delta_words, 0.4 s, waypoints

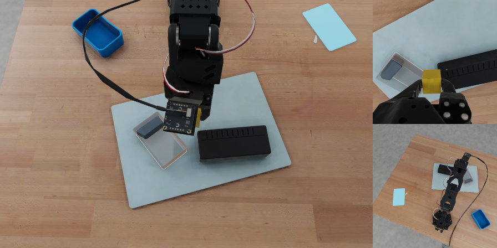R 12 387 150, -1 98 -21, 99 -3 -17, 23. Camera 469, -1 94 33, 100 1 0

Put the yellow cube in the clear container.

R left 51 down 15 near 31 tipnear 1 cw 12 tipright 1 close 23
